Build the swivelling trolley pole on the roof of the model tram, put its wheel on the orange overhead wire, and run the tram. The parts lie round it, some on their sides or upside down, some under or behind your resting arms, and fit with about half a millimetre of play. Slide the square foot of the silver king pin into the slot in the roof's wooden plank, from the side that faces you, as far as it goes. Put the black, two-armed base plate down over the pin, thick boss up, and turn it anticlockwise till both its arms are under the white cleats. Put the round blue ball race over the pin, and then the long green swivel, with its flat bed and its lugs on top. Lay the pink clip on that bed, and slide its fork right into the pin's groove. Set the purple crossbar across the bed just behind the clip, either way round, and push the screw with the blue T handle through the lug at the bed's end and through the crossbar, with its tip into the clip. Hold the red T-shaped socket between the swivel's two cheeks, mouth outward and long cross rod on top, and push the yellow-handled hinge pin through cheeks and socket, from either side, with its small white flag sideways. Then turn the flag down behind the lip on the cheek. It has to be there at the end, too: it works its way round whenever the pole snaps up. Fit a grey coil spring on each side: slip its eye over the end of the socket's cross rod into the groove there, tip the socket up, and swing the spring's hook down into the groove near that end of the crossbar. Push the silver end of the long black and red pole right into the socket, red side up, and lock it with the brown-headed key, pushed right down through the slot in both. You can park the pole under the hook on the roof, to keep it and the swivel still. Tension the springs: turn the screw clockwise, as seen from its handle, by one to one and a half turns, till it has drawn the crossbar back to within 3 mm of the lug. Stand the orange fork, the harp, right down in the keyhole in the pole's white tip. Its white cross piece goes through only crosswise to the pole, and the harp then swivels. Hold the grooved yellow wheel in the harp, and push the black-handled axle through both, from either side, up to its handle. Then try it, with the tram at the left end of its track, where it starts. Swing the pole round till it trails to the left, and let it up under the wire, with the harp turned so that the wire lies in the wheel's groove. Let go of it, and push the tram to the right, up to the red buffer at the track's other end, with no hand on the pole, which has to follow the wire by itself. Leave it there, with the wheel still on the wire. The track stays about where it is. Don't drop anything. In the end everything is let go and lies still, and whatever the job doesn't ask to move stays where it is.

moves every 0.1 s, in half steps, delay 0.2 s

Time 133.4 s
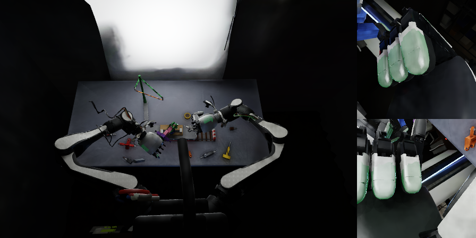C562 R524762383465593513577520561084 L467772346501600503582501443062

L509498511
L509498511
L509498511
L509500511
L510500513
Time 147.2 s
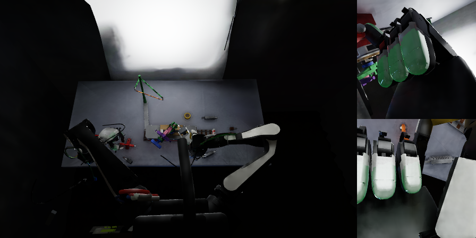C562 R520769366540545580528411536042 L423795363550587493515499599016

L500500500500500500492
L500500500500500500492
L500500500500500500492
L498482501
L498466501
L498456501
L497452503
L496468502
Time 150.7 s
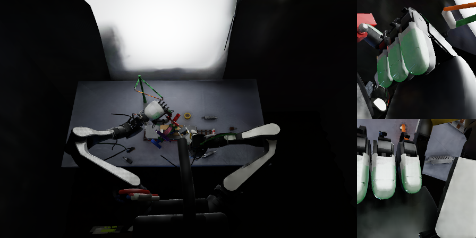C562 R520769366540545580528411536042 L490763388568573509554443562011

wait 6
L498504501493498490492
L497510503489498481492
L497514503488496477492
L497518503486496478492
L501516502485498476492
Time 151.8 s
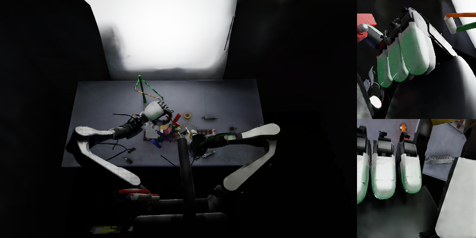C562 R520769366540545580528411536042 L490763388574567505548441565011

L499516503485498476492
L501512502492498486492
L503508501
L502500499
hold
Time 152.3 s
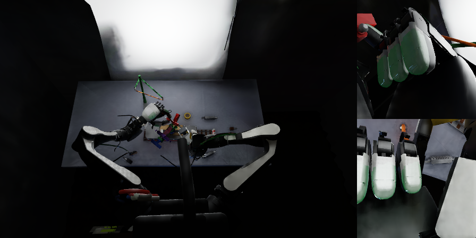C562 R520769366540545580528411536042 L490766389584555500538442572011

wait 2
L500504500
L502510499
L502512499
L496508502500494500492
L489504505501488502492
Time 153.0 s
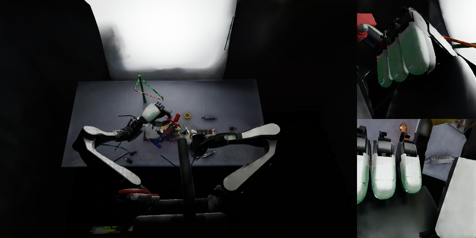C562 R520769366540545580528411536042 L490767388584554500537441572011

L490500502500488500492
L498498494502494506492
L498496496507494510492
L498494496507494512492
L498494496508494514492
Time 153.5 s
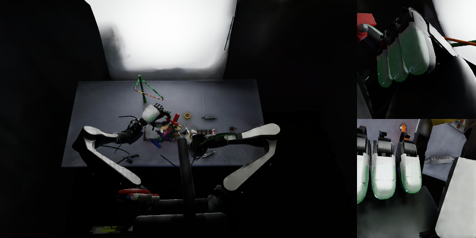C562 R520769366540545580528411536042 L489768389583555507533441573011

L499494498508496514492
L501494497508496514492
L501494497511496515492
L501494497509496516492
L501502497504498509492
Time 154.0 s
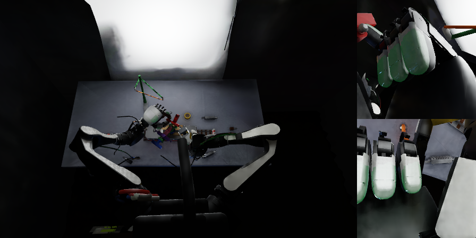C562 R520769366540545580528411536042 L490768388575564516538439570011

L499508498
L501514497
L502516499
L501520502
L498518501
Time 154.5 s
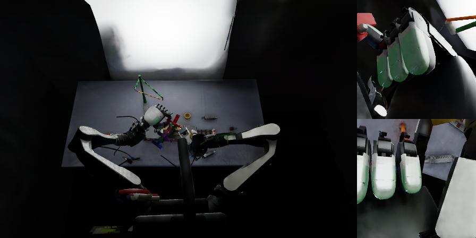C562 R520769365541545580527411536042 L490768388572567519540438568011

L498516501
L497514499
L497512499
L497512499
L497512499
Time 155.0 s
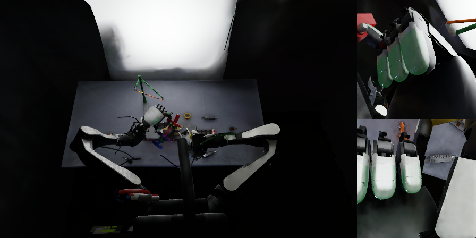C562 R521769366541545579527411537042 L490769388572566520539437568011

L497510499
L499508498
L499508498
L499506498
L499506498
L499504498
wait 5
L500502500
L498508501498500501492
L498508501
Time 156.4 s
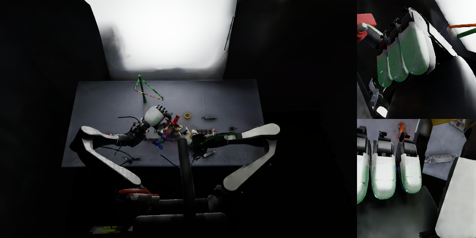C562 R521769366541545579527411536042 L490770388571568519540439569011

L500506500
L500506500
L500506500
L500506500
L500504500
L500504500
L500504500
L500504500
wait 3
R499512503493504499490
R496524506486510497490
R499524507490508498490
R501518508496502500490
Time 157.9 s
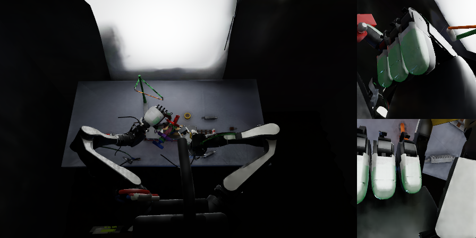C562 R520770366542547578528412538042 L490771388571568519540439569011

R505512502498496501490
R506510499500496500490
R508508499503496501490
R509508501503494501490
R511508500501494502490
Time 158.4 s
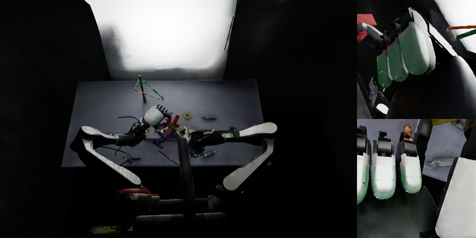C562 R518773367540549578528413540042 L490771388571568519540439569011

R512508502501496502490
R512508503503496501490
R512508502503496501490
R511508500503496501490
R511508500503496501490
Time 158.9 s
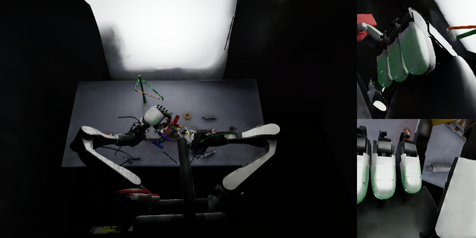C562 R519774368533548581528413540042 L490771388571568519540439569011

R510508502501496502490
R510508502501494502490
R512508502503496501490
R514508503502498499490
R512508502500496500490
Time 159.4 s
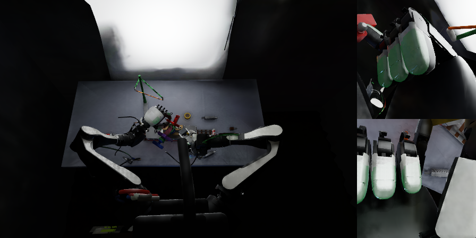C562 R519776368527547584528412540042 L490771388571568519540439569011

R510506502501498502490
R512506503
R512504502499500498490
R509504501
R509502501
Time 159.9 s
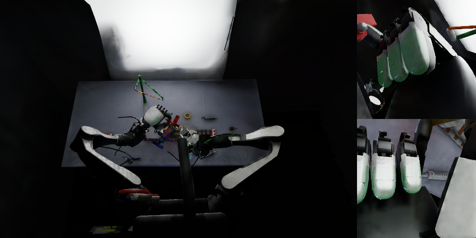C562 R519777369523546586528412539042 L490771388571568519539439569011

R508502499
R506502499
R504502500
hold
hold
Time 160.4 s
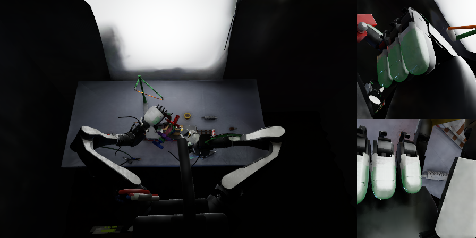C562 R520777369522545586527412539042 L490771388571568519539439569011

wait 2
L499496498506500508492
L498490501512500517492
L499494498507500512492
L504484500
L503484501504500494492
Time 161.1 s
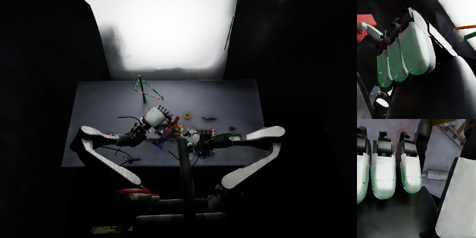C562 R520777369523546586527412539042 L490773388565573521545441567011

L503486503504500494492
L502486504504500494492
L501484502504500494492
L501484502504500494492
L501484502504500494492
L501484502502500495492
L501484502
L502486504
L503490503
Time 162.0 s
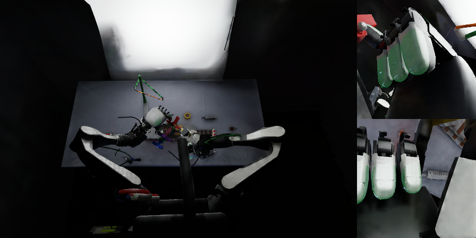C562 R520777369523546586527412539042 L490773388565573521545441567011

L501492502
L501494502
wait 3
L499494503
L501486506
L501486506
L502488506
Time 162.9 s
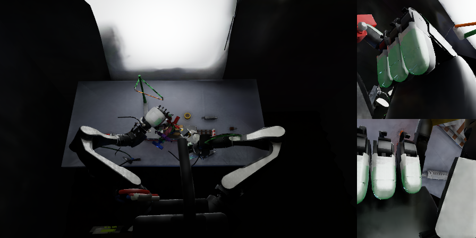C562 R520777369523546586527412539042 L490772388565573521545441567011

L502494504
L501496502
hold
hold
hold
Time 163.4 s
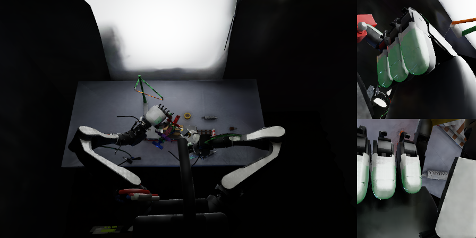C562 R520777369523546586527412540042 L490770389565573521545441567011

hold
L502504499
L502508499
L504508498
L502504499
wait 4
L502504499
L502506499
L502504499
hold
hold
